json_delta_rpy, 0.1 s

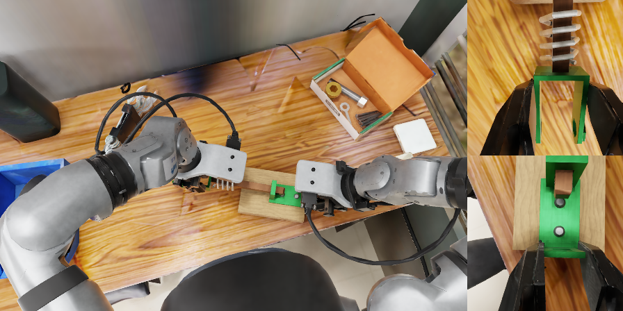R 190 -147 43, 19 46 -87, 92 -40 -1, 26. L 269 19 53, -9 -19 -98, -90 44 0, 38. Camera 87 15 698, 30 -8 -95, -27 -96 0

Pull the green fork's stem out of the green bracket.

{"right": {"position": {"x": -0.3, "y": -0.8, "z": 0.0}, "grip": 0.00}, "left": {"position": {"x": 0.5, "y": 1.2, "z": 0.1}, "rotation": {"roll": 0.1, "pitch": -0.1, "yaw": 0.0}, "grip": 0.00}}
